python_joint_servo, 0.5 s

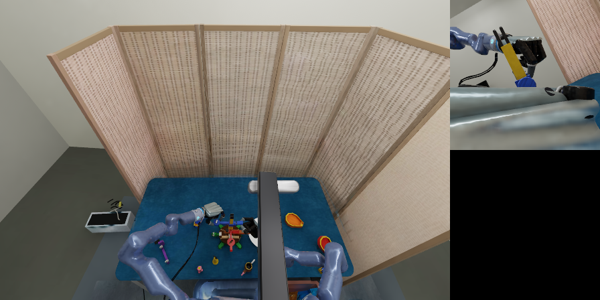R joints 47 -85 26 -105 -10 42 15, 426 6 194, 8 95 29, 89 6 -44, 16, tips -31 90 126, -30 128 130, -28 83 92, -42 84 79, -72 97 93. L joints -57 -60 -23 -87 -38 -20 -245, 421 149 219, -41 -21 -89, 65 -75 -12, 37, tips 18 79 125, 15 137 128, 15 85 84, 29 85 71, 58 99 87. Camera -56 73 1302, 70 4 -72, 5 -100 0
right.servo_j([0.816, -1.491, 0.459, -1.835, -0.176, 0.741, 0.267])
right.gripper.move(0.016)
right.move_thumb(-0.031, 0.090, 0.126)
right.move_index(-0.030, 0.128, 0.130)
right.move_middle(-0.028, 0.083, 0.092)
right.move_ring(-0.042, 0.084, 0.079)
right.move_little(-0.072, 0.097, 0.093)
left.servo_j([-1.002, -1.041, -0.407, -1.510, -0.662, -0.354, -4.271])
left.gripper.move(0.037)
left.move_thumb(0.018, 0.079, 0.125)
left.move_index(0.015, 0.137, 0.128)
left.move_middle(0.015, 0.085, 0.084)
left.move_ring(0.029, 0.085, 0.071)
left.move_little(0.058, 0.099, 0.087)

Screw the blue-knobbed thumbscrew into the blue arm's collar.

right.servo_j([0.876, -1.433, 0.450, -1.836, -0.045, 0.682, 0.265])
right.gripper.move(0.000)
right.move_thumb(-0.030, 0.091, 0.124)
left.servo_j([-1.002, -1.041, -0.407, -1.511, -0.663, -0.353, -4.271])
left.gripper.move(0.000)
left.move_thumb(0.018, 0.078, 0.125)
left.move_index(0.015, 0.137, 0.127)
